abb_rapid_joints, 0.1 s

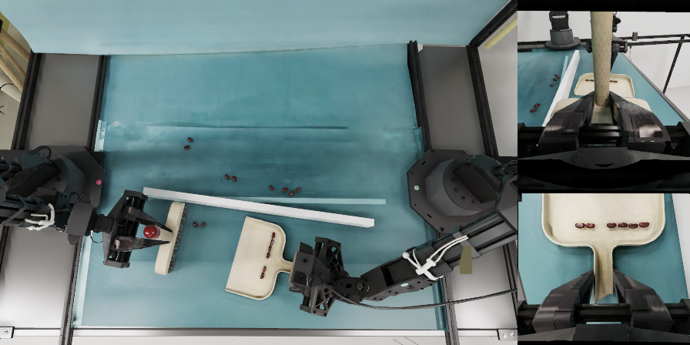R joints 39 17 31 -50 32 94, -187 -95 19, 12 50 -85, 97 -26 -1, 25. L joints -47 17 79 -37 -95 -2, -119 188 112, -18 -98 0, -98 18 -1, 18. Camera -162 14 795, 25 -2 -97, 1 -100 3
T_ROB_R: MoveAbsJ [38.8,17.4,31.0,-50.4,31.6,94.5], vmax, fine, tool0;
T_ROB_R: g_MoveTo 25.2;
T_ROB_L: MoveAbsJ [-46.6,16.5,78.9,-36.8,-95.0,-2.3], vmax, fine, tool0;
T_ROB_L: g_MoveTo 18.3;

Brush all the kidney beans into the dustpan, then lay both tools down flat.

T_ROB_R: MoveAbsJ [38.7,18.6,31.1,-49.4,31.3,94.3], vmax, fine, tool0;
T_ROB_R: g_MoveTo 0.0;
T_ROB_L: MoveAbsJ [-46.3,16.7,78.9,-36.5,-95.1,-2.3], vmax, fine, tool0;
T_ROB_L: g_MoveTo 0.0;
